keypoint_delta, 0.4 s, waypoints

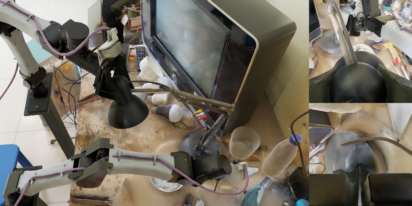R 196 903 426, 57 61 55, 8 63 -77, 0. L -79 619 500, 86 25 -44, -40 -19 -90, 55. Camera 944, 0 80 60, 100 0 0

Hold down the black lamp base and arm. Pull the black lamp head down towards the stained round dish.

R491524497495507497494506497 L470605507520498539488476466
